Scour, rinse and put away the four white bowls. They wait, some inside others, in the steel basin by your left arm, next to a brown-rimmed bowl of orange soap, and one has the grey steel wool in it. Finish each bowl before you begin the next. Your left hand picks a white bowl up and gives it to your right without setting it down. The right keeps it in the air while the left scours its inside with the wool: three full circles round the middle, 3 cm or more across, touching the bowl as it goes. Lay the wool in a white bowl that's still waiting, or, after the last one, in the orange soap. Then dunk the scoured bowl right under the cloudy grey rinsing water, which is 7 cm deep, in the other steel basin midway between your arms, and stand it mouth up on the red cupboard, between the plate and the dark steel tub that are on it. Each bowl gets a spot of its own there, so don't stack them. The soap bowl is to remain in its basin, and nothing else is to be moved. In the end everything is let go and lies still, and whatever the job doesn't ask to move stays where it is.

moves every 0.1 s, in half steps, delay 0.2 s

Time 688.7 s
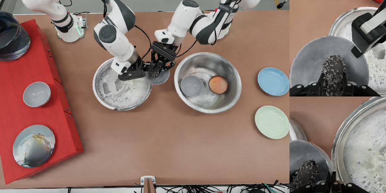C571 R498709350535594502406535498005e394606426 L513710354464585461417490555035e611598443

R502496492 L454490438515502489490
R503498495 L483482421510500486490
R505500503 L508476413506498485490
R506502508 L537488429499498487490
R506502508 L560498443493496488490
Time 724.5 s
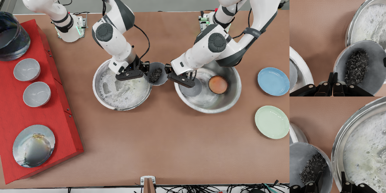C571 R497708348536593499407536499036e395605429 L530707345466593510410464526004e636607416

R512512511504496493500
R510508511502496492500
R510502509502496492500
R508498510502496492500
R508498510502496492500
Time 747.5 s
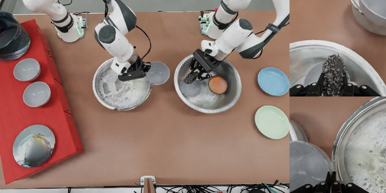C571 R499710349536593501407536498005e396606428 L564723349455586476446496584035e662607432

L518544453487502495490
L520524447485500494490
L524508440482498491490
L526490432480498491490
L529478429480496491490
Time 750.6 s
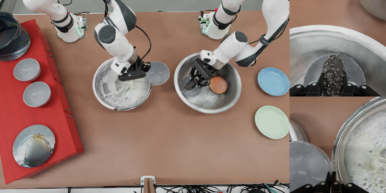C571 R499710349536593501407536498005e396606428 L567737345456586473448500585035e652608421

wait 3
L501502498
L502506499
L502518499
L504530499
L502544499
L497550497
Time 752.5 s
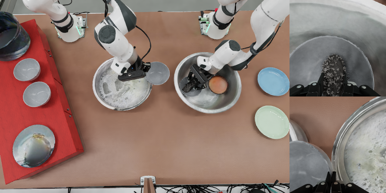C571 R498710349536593501407536498005e396606428 L568754348456587476448498586035e642613409

R363526520 L497488481493500502520
R336526526 L494488484493500502513
R337534530 L494478490
R347540533500502494495 L498472491
R382560531498502493495 L502454492
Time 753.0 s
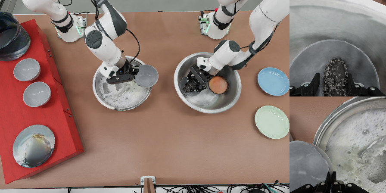C571 R481716348533594502406533497005e391603430 L567754346456586475448499586055e642613409

R414580529498502493495 L508436492500498500500
R446598525 L525426490510494494474
R464612518 L543422486520490489474
R479612509 L564432475534484482475
R487610503 L574446470545478479490
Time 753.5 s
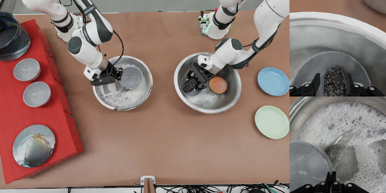C571 R462728351535594502406535498005e386601432 L565746345454585476448496585045e648612413

R492592500 L573458465555474481500e553512518
R494576500 L564466467562472485500
R496552499 L555472471561474487500
R501536496 L548474475559476486500
R502524494 L534482480548480490500
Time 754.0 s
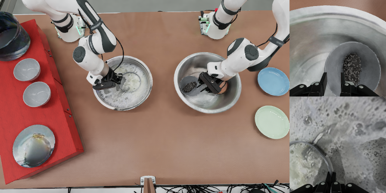C571 R459746353534594502406534498005e391606424 L581737338469595497435481574028e659611421

R504518493 L524488486539482492500
R502514494 L510494494526488494500
R501514496 L502498501518490494500
R499514496 L499498504512492495500
R499514496 L498498506507494496500
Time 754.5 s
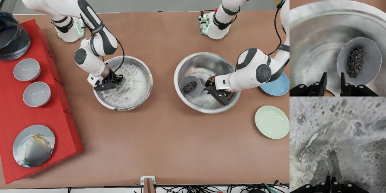C571 R459749353535594502406535497005e393607422 L588734334473595517429468562028e660615415

R499514496 L500496506507494496500
R499514496 L503496505505494495500
R499512498 L501496502505496495500
R498510499 L500496500
R498508499
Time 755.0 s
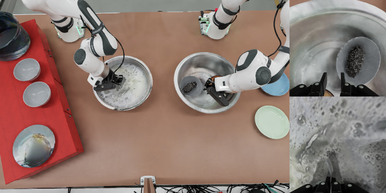C571 R460750352536593501407536498005e393608422 L587734334473594520427467560028e660616414

R498508499
R498506501
R498506501
R498506501
R498498501
R498490501
R499466502499500510495
R499444502499500518495
R501410502499500535495
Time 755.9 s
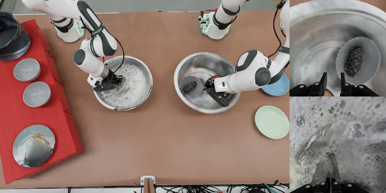C571 R460750352537593501407537498005e393608422 L587733334474594521426467559028e659616413

R504380509501502546495
R505354512500504556495
R505342512498504564495
R498340506496506569495
R495346497493506573495
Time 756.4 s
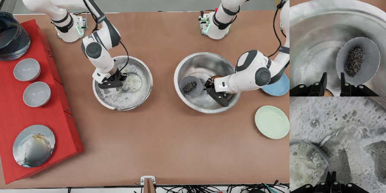C571 R462738352512599502401512495005e394606427 L587733334474594521426467559028e659616413

R491354487491506574495
R491360477489506576495
R484374467488506571495
R478382459485506564495
R447400449486508544495
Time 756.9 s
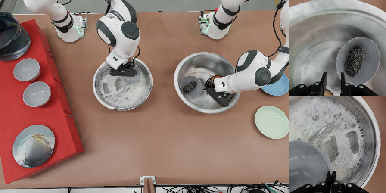C571 R463712356470595503405470492005e399607430 L587733334474594521426467559028e659616413

R418408443485510525495
R373420438487510501495
R336424439490508483495
R309428446492506469495
R293434463494504459495
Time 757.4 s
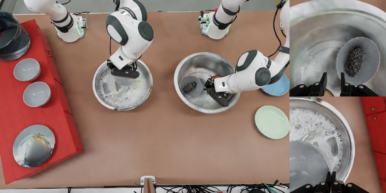C571 R457702348454589502411455494005e403610427 L587733334474594521426467559028e659616413

R292440483496504453495
R301448496498504452495
R312456501499504450495
R322462499499504450495
R328466494499504450495
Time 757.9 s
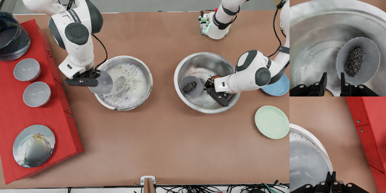C571 R424694334479598501402479496005e381599434 L587733334474594521426467559028e659616413

R333466492499504450495
R338466487499504450495
R341464485500504451495
R343466482499502454495
R346468479500502459495
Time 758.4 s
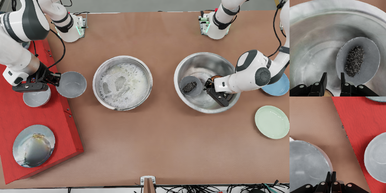C571 R391690327511599501401511497005e365596441 L587733334474594521426467559028e659616413

R350472473502502468495
R350478463504502476495
R349488454505500489495
R348496450507500496495
R346500450508500500495
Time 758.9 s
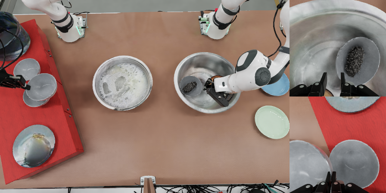C571 R360687321535594498406535497005e361597436 L587733334474594521426467559028e659616413

R344500449508500500495
R343500451508500500495
R343500453506502500495
R353506460506502502495
R369510464506502502495
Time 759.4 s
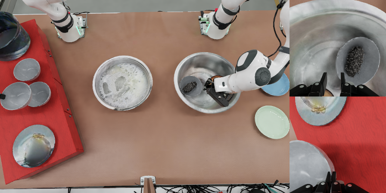C571 R330691311536593499407536496005e361606416 L587733334474594521426467559028e659616413

R399522474506500500495
R425530478506500500495
R452538487506500500495
R472540497
R487534503
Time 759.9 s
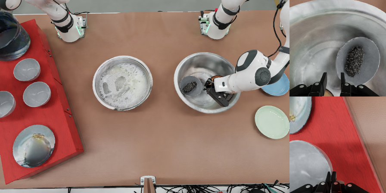C571 R308701304535594499407535497005e353619400 L587733334474594521426467559028e659616413

R495528505
R498516506
R500508508
R501500513
R501504513
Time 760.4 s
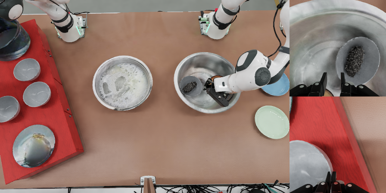C571 R305713303535594502406535496005e351625395 L587733334474594521426467559028e659616413

R501508513501506498495
R501510513501506498495
R501510513
R503510513
R503510513
